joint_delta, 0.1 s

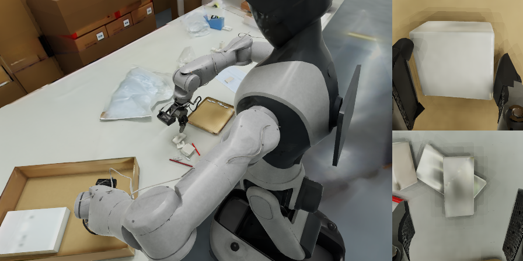R joints -3 -76 -4 -86 -13 -9 65, 395 81 103, 4 34 -94, 99 -12 1, 70. L joints -28 -6 56 -86 38 -32 -20, 356 535 31, 28 -9 -96, -75 -64 -16, 54. Camera -95 609 874, 38 -55 -74, -82 -57 0

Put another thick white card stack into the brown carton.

R499498499502500498499499 L501499500501500501502459
